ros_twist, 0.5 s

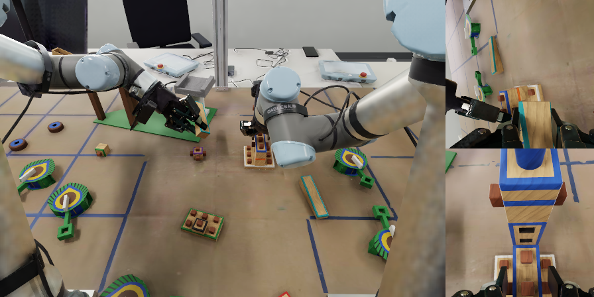R 545 -138 93, 52 -1 -85, -3 -100 -1, 46. L 515 46 142, -20 -77 -60, 19 58 -80, 32. Camera -67 -31 587, 74 2 -67, 2 -100 -1

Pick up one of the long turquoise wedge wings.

right_twist: {linear: {x: 0.000, y: 0.000, z: 0.000}, angular: {x: 0.00, y: 0.00, z: 0.00}}
right_gripper: {position: 0.046}
left_twist: {linear: {x: 0.000, y: -0.001, z: 0.003}, angular: {x: -0.01, y: -0.02, z: -0.01}}
left_gripper: {position: 0.000}
